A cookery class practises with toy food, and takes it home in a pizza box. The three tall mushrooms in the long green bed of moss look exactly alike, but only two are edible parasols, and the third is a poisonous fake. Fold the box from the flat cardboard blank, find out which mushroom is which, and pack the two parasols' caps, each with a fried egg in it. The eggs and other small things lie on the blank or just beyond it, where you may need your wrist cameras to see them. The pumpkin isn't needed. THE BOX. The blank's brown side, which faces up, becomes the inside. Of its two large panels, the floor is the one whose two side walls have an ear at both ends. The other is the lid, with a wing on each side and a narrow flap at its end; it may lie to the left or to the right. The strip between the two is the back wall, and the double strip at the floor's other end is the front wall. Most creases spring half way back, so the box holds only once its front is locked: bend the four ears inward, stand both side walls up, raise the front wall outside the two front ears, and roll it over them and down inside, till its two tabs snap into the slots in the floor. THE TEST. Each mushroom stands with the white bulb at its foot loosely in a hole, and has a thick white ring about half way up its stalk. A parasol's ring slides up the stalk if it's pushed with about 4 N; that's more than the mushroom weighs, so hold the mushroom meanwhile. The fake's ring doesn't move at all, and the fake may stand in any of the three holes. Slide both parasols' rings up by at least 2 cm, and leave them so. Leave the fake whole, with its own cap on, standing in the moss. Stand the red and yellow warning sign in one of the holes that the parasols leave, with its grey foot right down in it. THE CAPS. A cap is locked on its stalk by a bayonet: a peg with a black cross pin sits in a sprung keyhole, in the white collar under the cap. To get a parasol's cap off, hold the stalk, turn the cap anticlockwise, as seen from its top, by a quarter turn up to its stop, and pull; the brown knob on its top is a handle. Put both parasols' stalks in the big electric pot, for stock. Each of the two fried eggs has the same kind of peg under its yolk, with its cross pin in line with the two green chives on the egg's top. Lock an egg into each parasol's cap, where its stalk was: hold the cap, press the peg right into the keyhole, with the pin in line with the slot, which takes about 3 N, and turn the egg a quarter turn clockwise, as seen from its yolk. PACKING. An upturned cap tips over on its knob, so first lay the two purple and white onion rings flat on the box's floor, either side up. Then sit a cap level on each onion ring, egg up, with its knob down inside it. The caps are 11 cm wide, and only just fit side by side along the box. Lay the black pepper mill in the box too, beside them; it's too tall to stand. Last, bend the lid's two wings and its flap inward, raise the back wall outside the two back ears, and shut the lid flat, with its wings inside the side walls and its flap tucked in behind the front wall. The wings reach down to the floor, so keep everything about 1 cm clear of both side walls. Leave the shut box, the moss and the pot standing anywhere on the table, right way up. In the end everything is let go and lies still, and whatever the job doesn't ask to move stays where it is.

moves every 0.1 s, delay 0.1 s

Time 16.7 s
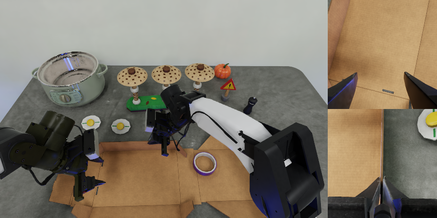C549 R486634331441581498499502600002 L450620299546587516528502404059

R500508501 L447493465506498487509
R500508501 L453500467505500488513
R500508502 L458505470505501489509
R500508502 L464507473506501490512
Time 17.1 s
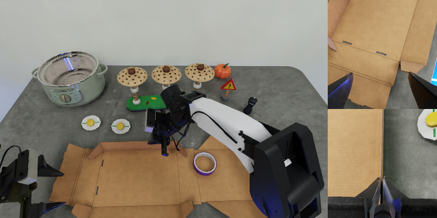C549 R486634331441581498499502600002 L429621288555580525536504407075

R500508502 L467506475506501490508
R500508501 L474505479506502491510
R500508501 L479504482505502492507
R500507501 L491499489504502495500
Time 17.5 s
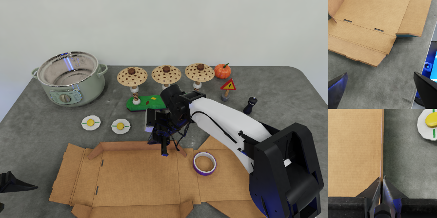C549 R486634331441581498499502600002 L415625281561573530538505408087

R500507501 L500496495503502497500
R500507501 L504495498502502498500
R500507501 L504496499
R501507501 L504496500
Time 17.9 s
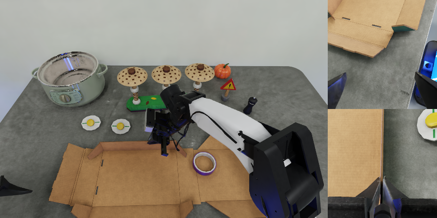C549 R485634331441581498499502600002 L415625279562572530536507407088

R502507501 L504495500
R502507501 L504495500
R502507501 L504495500
R502507501 L504495500
R502507501 L504496499
R502507501 L503497499
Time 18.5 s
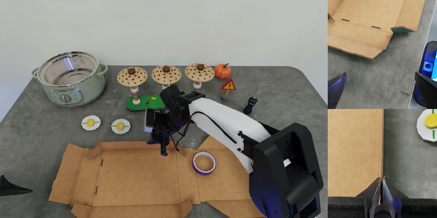C549 R485634331441581498499502600002 L415625279563572530536507407088

R502506501 L501498499
R502507501
R502507501
R502506501
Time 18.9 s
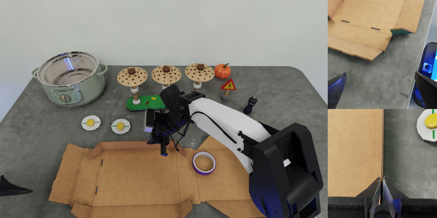C549 R485634331441581498499502600002 L415624279564571530536507407088

R502507501 L504516502
R502507501 L508533503
R502507501 L510539504
R502507501 L511535506502500501500
R502507501 L521521505
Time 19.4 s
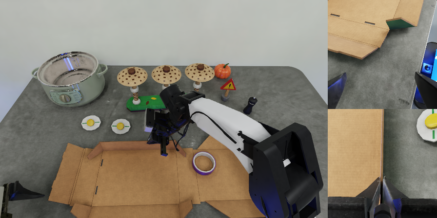C549 R485634331441581498499502600002 L419635279565571529535506406088

R502507501 L531509504502498501500
R502507501 L536501504502496501500
R502507501 L536501503501495500500
R502507501 L532501504500494499500
